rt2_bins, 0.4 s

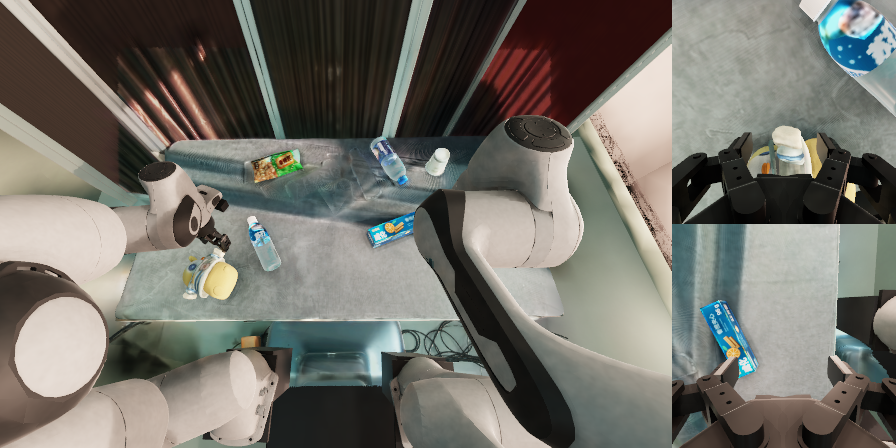R 327 -245 298, -1 -3 -100, -100 -1 1, 85. L 363 374 97, -14 5 -99, -36 -93 0, 63. Camera 108 -22 864, 40 3 -92, 3 -100 -2

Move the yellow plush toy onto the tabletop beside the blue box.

0 128 128 128 128 128 128 0 126 129 114 128 128 128 66
